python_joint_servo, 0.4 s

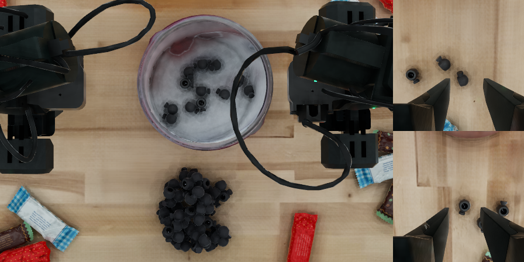R joints -14 91 54 -41 -3 -14, 61 -165 56, -1 22 -98, 100 1 -1, 28. L joints 13 89 52 -40 4 12, 57 173 58, -1 -23 -97, -100 0 1, 30. Camera 2 -1 713, 2 -1 -100, 0 -100 1
right.servo_j([-0.242, 1.585, 0.941, -0.708, -0.061, -0.237])
right.gripper.move(0.028)
left.servo_j([0.232, 1.561, 0.899, -0.694, 0.061, 0.217])
left.gripper.move(0.030)

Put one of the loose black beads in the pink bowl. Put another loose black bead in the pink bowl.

right.servo_j([-0.242, 1.583, 0.919, -0.696, -0.059, -0.239])
left.servo_j([0.234, 1.557, 0.875, -0.685, 0.060, 0.220])
left.gripper.move(0.031)
